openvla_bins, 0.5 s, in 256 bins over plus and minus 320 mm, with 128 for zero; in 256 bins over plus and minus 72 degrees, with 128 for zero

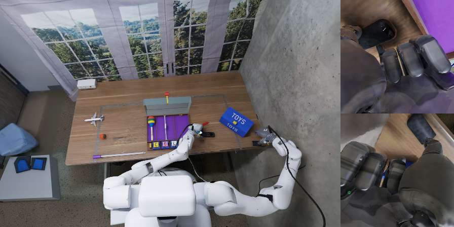R 629 179 1374, 22 47 85, 0 88 -48, 51, tips -50 -137 243, -47 -198 243, -15 -141 140, 8 -146 132, 23 -149 128. L 238 158 1462, 24 49 84, 0 -86 50, 37, tips -63 138 232, -64 184 233, -27 144 136, -6 144 133, 13 147 129. Camera 1353, 0 -51 -86

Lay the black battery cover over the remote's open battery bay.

131 134 135 126 127 134 147 128 128 128 128 128 128 128 128 128 128 128 128 128 128 128 128 128 128 128 128 128 0 128 128 128 128 128 128 128 128 128 128 128 128 128 128 128
